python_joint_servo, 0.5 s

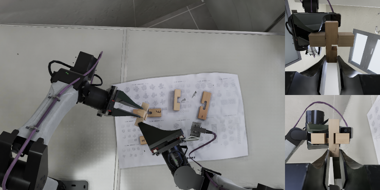R joints 72 95 23 66 43 91, 206 39 145, 87 48 -8, -5 -9 -100, 18. L joints -16 103 65 -55 71 -87, 243 63 176, -28 -91 -32, 96 -29 -1, 18. Camera 146 42 1028, 17 1 -99, 4 -100 0
right.servo_j([1.260, 1.655, 0.395, 1.149, 0.754, 1.592])
right.gripper.move(0.018)
left.servo_j([-0.278, 1.804, 1.128, -0.962, 1.245, -1.513])
left.gripper.move(0.018)

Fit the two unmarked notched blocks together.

right.servo_j([1.255, 1.664, 0.394, 1.137, 0.740, 1.582])
right.gripper.move(0.000)
left.servo_j([-0.270, 1.805, 1.130, -0.961, 1.244, -1.513])
left.gripper.move(0.000)
